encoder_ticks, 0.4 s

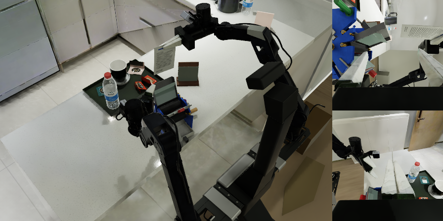R joints 18 128 -119 0 57 -9, 481 -24 405, 25 97 -8, 97 -25 -1, 1. L joints -16 113 -48 -55 -43 -79, 421 106 251, 51 -85 -14, 6 -13 99, 98. Camera -235 649 1148, 48 -45 -75, -69 -73 0
2249,3505,689,2047,2701,1942,1,1870,3339,1497,1420,1556,1146,98

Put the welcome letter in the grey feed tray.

2258,3518,718,2017,2715,1929,0,1870,3339,1497,1420,1556,1146,99
